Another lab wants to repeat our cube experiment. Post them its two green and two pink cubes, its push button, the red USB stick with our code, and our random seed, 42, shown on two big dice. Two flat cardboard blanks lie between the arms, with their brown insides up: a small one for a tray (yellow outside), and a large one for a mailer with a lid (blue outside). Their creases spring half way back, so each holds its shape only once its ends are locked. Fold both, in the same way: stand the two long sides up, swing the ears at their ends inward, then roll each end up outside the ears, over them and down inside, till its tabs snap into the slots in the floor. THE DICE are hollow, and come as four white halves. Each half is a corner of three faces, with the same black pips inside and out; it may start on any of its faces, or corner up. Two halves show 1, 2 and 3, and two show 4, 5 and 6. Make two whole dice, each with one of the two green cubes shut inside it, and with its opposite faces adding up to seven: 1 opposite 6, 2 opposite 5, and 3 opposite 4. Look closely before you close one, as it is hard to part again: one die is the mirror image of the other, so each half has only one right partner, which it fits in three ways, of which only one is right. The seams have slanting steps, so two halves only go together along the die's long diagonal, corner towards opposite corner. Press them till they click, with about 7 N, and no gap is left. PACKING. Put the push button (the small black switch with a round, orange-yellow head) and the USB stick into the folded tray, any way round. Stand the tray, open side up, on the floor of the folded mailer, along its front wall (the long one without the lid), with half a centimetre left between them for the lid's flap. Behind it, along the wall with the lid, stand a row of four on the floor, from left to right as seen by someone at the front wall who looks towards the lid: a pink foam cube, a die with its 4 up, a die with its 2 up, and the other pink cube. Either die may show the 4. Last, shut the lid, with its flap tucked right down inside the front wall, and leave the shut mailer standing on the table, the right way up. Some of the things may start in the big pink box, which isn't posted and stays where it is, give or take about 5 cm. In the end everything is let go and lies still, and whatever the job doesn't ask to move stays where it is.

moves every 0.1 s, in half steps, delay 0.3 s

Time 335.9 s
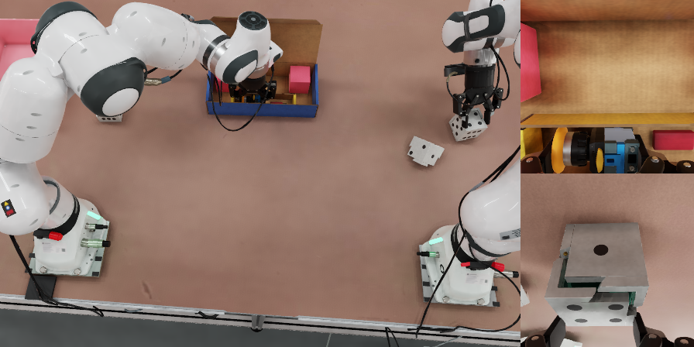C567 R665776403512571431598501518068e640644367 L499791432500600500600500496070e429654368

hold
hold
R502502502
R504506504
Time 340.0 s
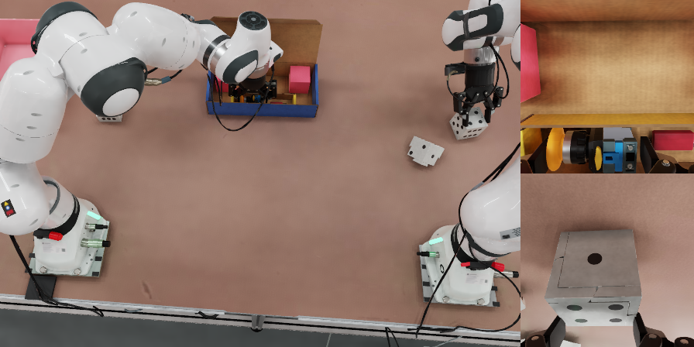C567 R666778405513570430598500518068e641645369 L499791432500600500600500496082e429654368

R370386531532438550490 L470382472
R344392527536432554490 L448374448498504502500
R328412519536428552490 L391388435498510502500
R324432515536426552490 L339404427498514502500
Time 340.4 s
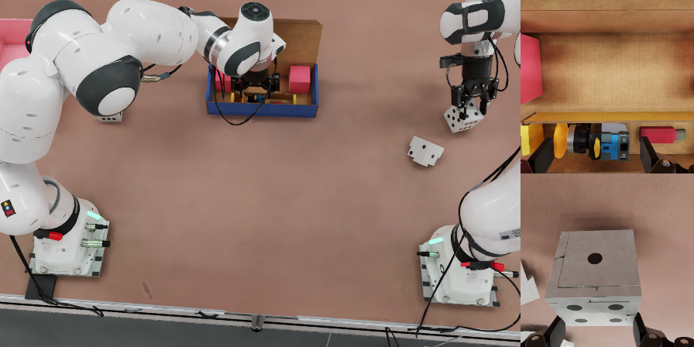C567 R660772411514575436594510532068e640642365 L502783434501600500600499496082e427651366

R324450515534422546490 L296426442498516502500
R326460519534420542490 L274442454498518500500
R328466521534418538490 L270456472498520498495
R330468523534418534490 L272468484500520496495
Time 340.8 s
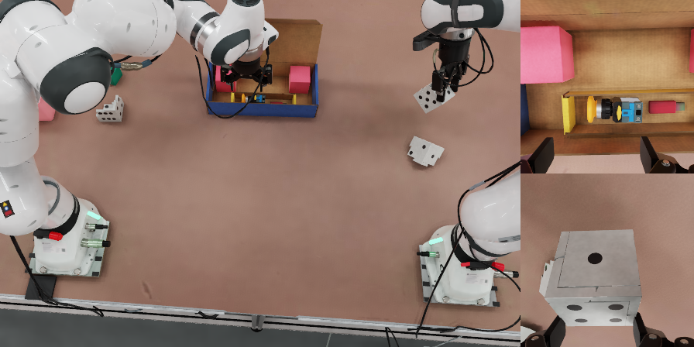C567 R639760418515587453576520562068e636633352 L495770430500600501600500494082e419642361

R332468525532418528490 L280476494500520496494
R334468527532416524490 L288482500500520494500
R336470529534414518490 L296488508500522494500
R340470533536412512490 L300492514500522494500
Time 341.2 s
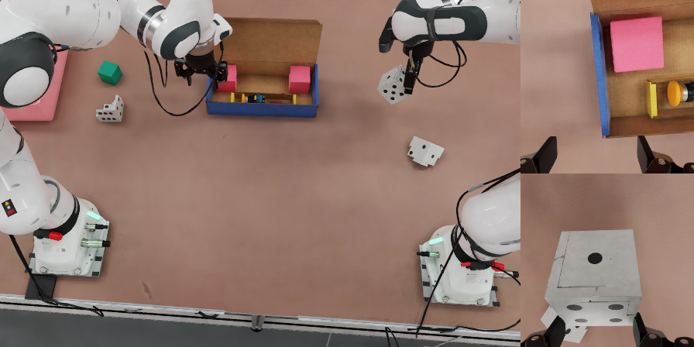C567 R610756427514597478536516592068e630630343 L460764430498600500599502487077e399630355

R344472535536412504490 L306498524500522496500
R342478539536412498490 L312504530502522496500
R340484545536412492490 L322512539502522496500
R332490553536412490490 L330522547502522496500
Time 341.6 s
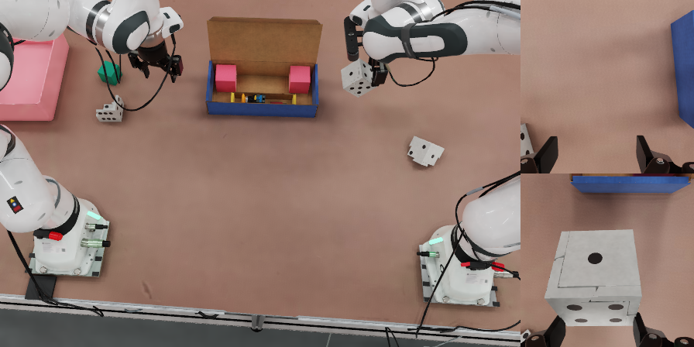C567 R583754433510599500493500600068e626629341 L429764436498600499598502480076e386627353

R328496557534414484490 L352532557500520496500
R325498561534416480490 L375546569500518496500
R323500563532418476490 L413558577500516498500
R319500564534418472490 L441566584500516502500
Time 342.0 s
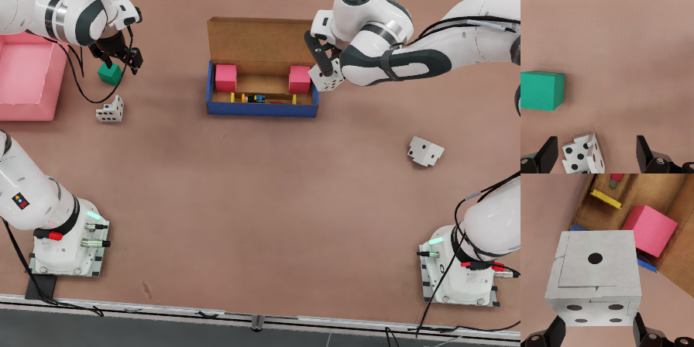C567 R559751439510596525452483586068e621631343 L401765445499600500596501472076e380626354

R319502566534420468490 L471554560498512504500e543536580
R321504566536424462490 L490540536498508502500e526526556
R337506563534432460490 L504522516498506498500
R348506559534438458490 L506506504500504496500
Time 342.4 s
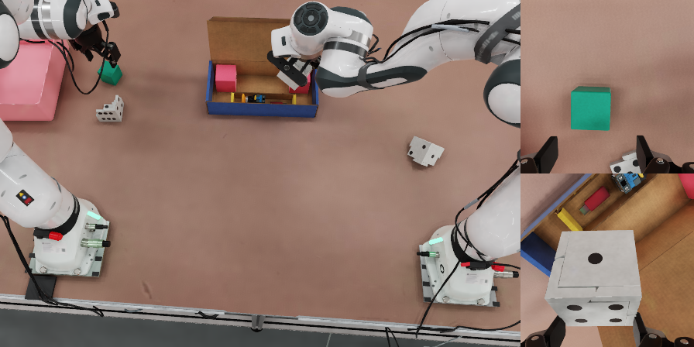C567 R534751446507589546419478555068e611638351 L385771455500600501594500466076e383629362

R364510553530446460490 L506498498500504494500
R378514549528452460490 L506498496500504494500
R416508537520466472490 L504498494500504494500
R448500526514478482490 L502498494
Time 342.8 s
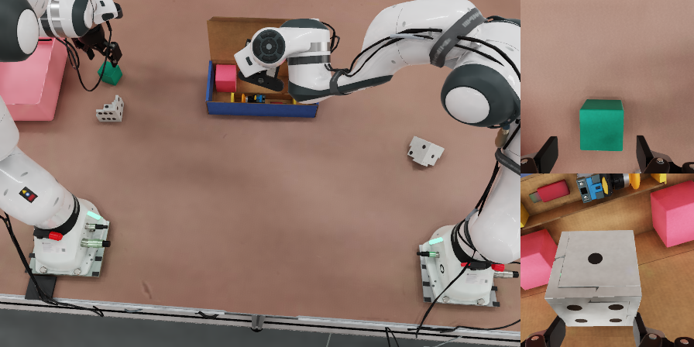C567 R511753454504578562403488522068e599649358 L385775459498600500593502464076e387632369

R474490516508488488490e474516490 L502496494
R490480510506492492490e486500486 L504496496
R492476504504492492490 L504496496
R490480498502492494490 L504496496
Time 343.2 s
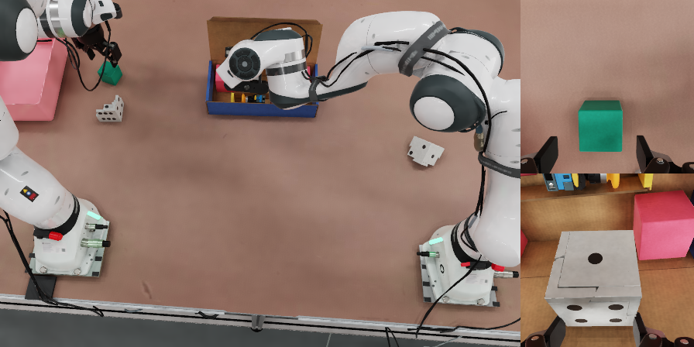C567 R499757458503572569400498507068e590658360 L385775459500600500593500463076e387632369

R492484494500494496490 L502496496
R496490494 L500496494
R502494494 L500498494
R504496494 L500500494
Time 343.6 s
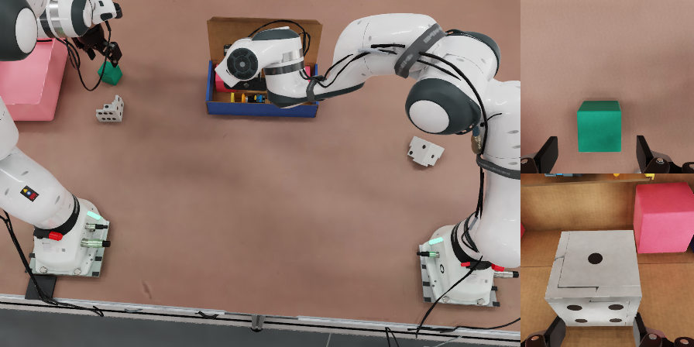C567 R498755460504570571400501504068e589659360 L385775459500600500593500462076e387632369

R506498496 L500500494
R506500496
R506502496
R506502494
